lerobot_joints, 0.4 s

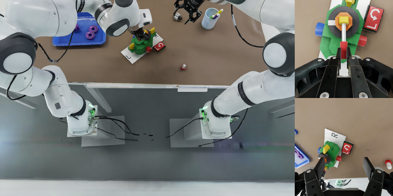R joints 38 -13 -19 -132 24 125 39, 446 -166 194, -4 42 -91, -53 -78 -34, 78. L joints -69 -14 19 -143 14 143 -24, 361 54 132, 21 -13 -97, -54 -84 0, 12. Camera -281 14 1001, 31 -1 -95, 1 -100 1
{"right_j1.pos": 37.7, "right_j2.pos": -13.1, "right_j3.pos": -18.9, "right_j4.pos": -132.4, "right_j5.pos": 24.2, "right_j6.pos": 124.9, "right_j7.pos": 38.7, "right_grip.pos": 88, "left_j1.pos": -69.4, "left_j2.pos": -14.3, "left_j3.pos": 18.6, "left_j4.pos": -142.7, "left_j5.pos": 14.5, "left_j6.pos": 143.5, "left_j7.pos": -24.5, "left_grip.pos": 14}

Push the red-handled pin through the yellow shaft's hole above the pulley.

{"right_j1.pos": 37.7, "right_j2.pos": -13.1, "right_j3.pos": -18.9, "right_j4.pos": -132.4, "right_j5.pos": 24.2, "right_j6.pos": 124.9, "right_j7.pos": 38.7, "right_grip.pos": 88, "left_j1.pos": -69.5, "left_j2.pos": -13.1, "left_j3.pos": 18.9, "left_j4.pos": -141.4, "left_j5.pos": 13.9, "left_j6.pos": 143.4, "left_j7.pos": -23.9, "left_grip.pos": 0}
